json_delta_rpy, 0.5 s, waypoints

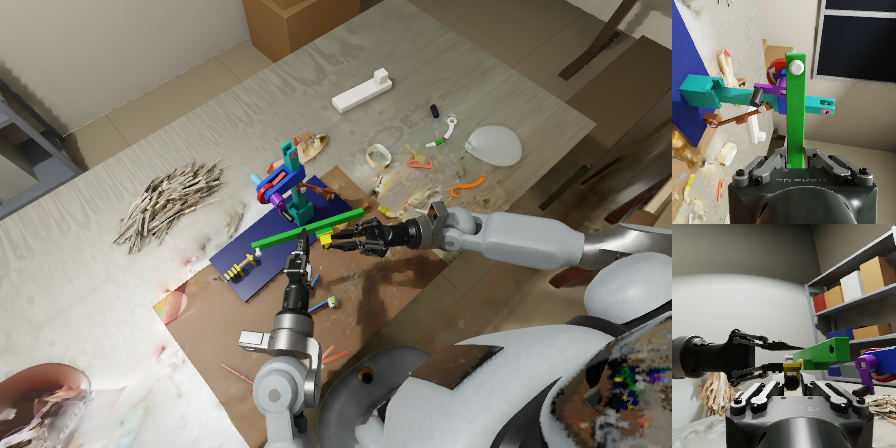R 387 -27 268, 40 90 16, 91 -37 -18, 20. L 425 19 287, 79 -59 -14, 19 2 98, 20. Camera 138 129 960, 36 -24 -90, -55 -83 0

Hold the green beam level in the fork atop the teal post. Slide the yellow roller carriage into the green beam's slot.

{"right": {"position": {"x": -1.4, "y": -1.3, "z": 0.5}, "rotation": {"roll": 0.6, "pitch": -0.7, "yaw": 4.2}, "grip": 0.00}, "left": {"position": {"x": -0.8, "y": -0.9, "z": 0.3}, "rotation": {"roll": 0.0, "pitch": 0.0, "yaw": -0.1}, "grip": 0.00}}
